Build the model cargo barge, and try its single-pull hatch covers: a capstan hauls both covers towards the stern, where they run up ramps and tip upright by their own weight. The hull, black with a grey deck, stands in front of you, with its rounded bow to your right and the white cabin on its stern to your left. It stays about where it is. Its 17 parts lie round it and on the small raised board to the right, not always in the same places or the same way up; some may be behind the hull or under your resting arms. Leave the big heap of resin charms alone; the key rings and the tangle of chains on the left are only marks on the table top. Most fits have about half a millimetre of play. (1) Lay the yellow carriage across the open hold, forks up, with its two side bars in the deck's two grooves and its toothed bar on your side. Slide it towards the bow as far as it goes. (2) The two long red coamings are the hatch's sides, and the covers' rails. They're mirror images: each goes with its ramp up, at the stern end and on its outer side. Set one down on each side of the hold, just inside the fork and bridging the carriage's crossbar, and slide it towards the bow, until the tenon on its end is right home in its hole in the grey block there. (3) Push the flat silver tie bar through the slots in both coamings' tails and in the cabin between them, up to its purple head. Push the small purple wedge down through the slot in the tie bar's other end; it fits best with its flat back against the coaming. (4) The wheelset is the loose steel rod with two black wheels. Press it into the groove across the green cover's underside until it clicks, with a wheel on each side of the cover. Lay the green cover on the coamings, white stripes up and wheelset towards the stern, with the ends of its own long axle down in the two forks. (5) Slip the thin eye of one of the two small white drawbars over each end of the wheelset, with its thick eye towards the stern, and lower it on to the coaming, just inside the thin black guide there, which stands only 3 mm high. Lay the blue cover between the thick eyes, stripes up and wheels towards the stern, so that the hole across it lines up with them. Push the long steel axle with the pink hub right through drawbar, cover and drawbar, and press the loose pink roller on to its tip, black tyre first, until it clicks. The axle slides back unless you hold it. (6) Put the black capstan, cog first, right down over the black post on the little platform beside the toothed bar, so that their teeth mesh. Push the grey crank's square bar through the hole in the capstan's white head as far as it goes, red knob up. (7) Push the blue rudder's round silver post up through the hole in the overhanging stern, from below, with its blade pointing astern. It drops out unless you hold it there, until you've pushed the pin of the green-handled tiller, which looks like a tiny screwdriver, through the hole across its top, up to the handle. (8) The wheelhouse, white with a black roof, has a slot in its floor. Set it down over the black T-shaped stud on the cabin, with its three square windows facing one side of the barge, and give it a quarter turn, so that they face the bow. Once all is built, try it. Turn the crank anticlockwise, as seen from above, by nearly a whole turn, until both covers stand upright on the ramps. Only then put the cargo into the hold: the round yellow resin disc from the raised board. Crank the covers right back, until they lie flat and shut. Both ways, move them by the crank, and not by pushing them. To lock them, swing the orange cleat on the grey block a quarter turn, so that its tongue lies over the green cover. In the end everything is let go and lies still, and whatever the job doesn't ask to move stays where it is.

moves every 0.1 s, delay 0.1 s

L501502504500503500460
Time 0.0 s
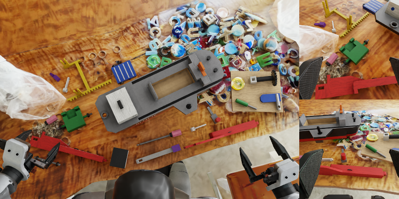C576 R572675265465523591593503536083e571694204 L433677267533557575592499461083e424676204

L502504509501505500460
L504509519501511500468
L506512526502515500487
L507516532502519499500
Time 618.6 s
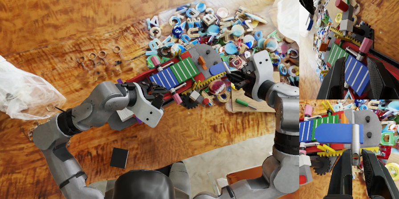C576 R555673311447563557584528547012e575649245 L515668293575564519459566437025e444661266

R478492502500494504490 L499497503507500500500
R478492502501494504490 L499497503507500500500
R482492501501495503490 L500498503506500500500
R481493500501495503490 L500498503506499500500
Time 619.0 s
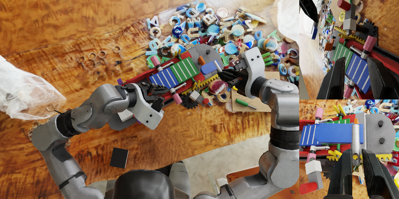C576 R549672311442562553580532551012e574649248 L515667294575562523459571443025e443661266

R480495500500495503490 L500498503506498500500
R478495500500493504490 L500497503507498500500
R478497500500493504490 L500496504508498500500e500503501
R479497500500494504490 L500496504508498500500e500503501
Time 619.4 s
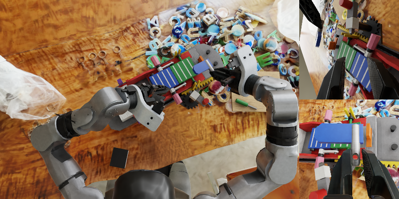C576 R543672311437560549576535554012e573650250 L515667294574560529459575447025e443661266

R478496500500494504490 L500495504508498499500
R481496500501494504490 L499496503507498500500
R483497499501495504490 L500495505509496499500
R483498499501495504490 L501494506511495499500
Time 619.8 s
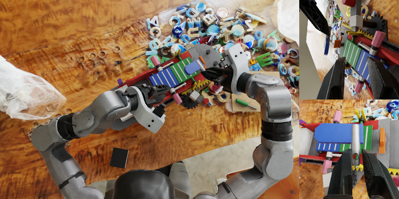C576 R538672312433558546572539557012e571650252 L515665295574557535461579453025e443661266

R481498499501494503490 L502493506513494500500
R485497499501495502490 L501494505510495500500
R490496499501497501490 L501494506511493500500
R494496499 L502493507512492500500
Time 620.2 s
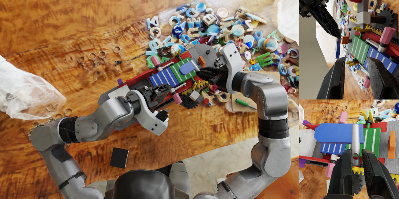C576 R535673312430557543570541559012e571651253 L516664296572552546463585462025e444659266

R494496499 L503492507514491501500
R494496499 L503494507512492501500
R495496499 L502495507510492500500
R495496498 L502495507509492500500
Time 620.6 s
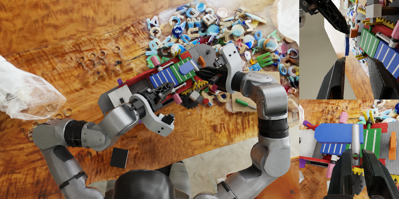C576 R534673312430557543570541559012e571651253 L518661297567546559464589472025e446657267

R495496498 L503495506508493500500
R495496498 L502496506507494500500
R495496499 L501496505506494500500
R495496499 L501496505506494500500
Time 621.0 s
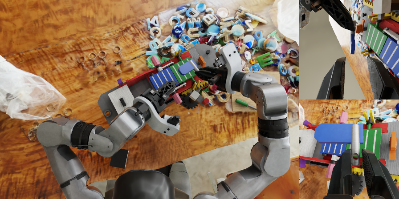C576 R534673312430557543570541559012e571651253 L519660298562541566465591476025e449654268

R495496499 L502495504506495500500
R495496498 L502496505505495500500
R495496498 L502495505506495500500
R495496498 L502495505506495500500
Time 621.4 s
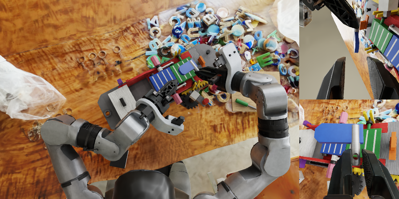C576 R534673312430557543570541559012e571651253 L520659298559538571465591480025e452652269

R495496499 L501495505505495500500
R495496499 L502496504504496500500
R496496499 L502496505504495500500
R495496498 L502496505505495500500
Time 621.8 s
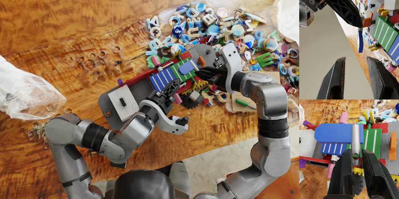C576 R534673312430557543570541559012e571651253 L521659299556536575465592483025e455650269

R495496498 L500496505504496500500
R495496498 L498497505502497499500
R495496499 L499497504
R496496499 L499496503
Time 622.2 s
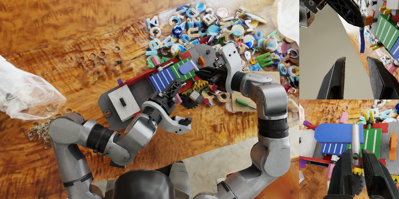C576 R534673312430557543570541559012e571651253 L521658299553534577465592483025e457649269

R496496499 L499496503
R495496498 L499496503
R495497499 L499496503
R496496499 L499496503
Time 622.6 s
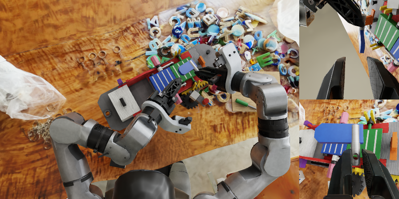C576 R534672312430557543569541559012e571651253 L521658299553534577465592483025e457649269

R496496499 L499496503
R495496498 L499496503
R495497499 L499496503
R496497499 L499497502
